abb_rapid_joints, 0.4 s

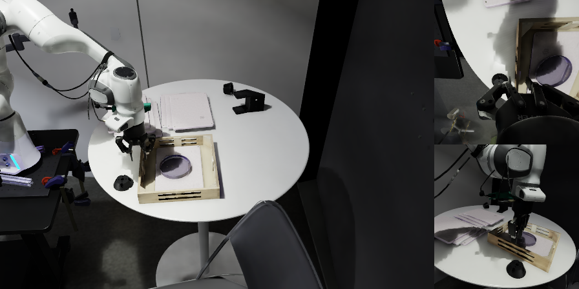R joints 10 13 -30 -118 8 129 61, 547 -187 87, -1 -1 -100, 100 8 -1, 44. Camera 828 -1202 1006, 0 76 -65, 100 0 0
MoveAbsJ [10.3,13.1,-30.1,-118.3,8.5,129.1,60.9], vmax, fine, tool0;
g_MoveTo 43.8;

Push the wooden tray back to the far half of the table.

MoveAbsJ [9.3,16.6,-29.1,-118.2,11.0,131.8,58.6], vmax, fine, tool0;
